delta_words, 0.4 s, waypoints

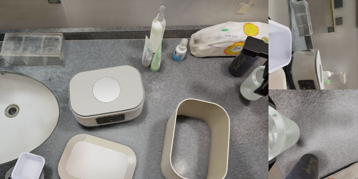R 452 719 344, 1 100 1, 42 -1 91, 84. L -278 775 68, 26 12 96, 95 12 -27, 67. Camera 854, 4 92 39, 100 -4 0

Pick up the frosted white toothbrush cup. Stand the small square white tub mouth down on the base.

R left 45 up 66 near 14 tipaway 13 ccw 25 tipright 2 close 42 L right 16 up 57 away 25 tipaway 13 cw 12 tipleft 27 close 41
